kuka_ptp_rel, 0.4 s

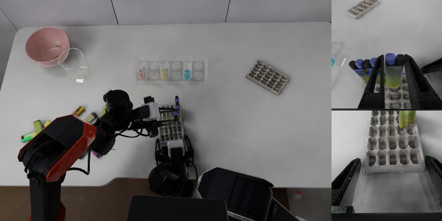R joints 69 127 -42 -51 -55 32, 277 10 15, 92 14 -36, 14 -99 -1, 77. L joints -30 120 -43 -61 -46 26, 327 4 92, 20 -95 -23, -97 -16 -20, 22. Camera 8 -15 868, 40 5 -92, 3 -100 -4

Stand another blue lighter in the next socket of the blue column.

R: PTP_REL {A1 0.00, A2 -0.16, A3 -0.12, A4 1.26, A5 0.31, A6 -0.01}
R: GRIP(66.0)
L: PTP_REL {A1 -0.15, A2 -0.05, A3 -0.27, A4 0.49, A5 0.04, A6 0.18}
L: GRIP(0.0)
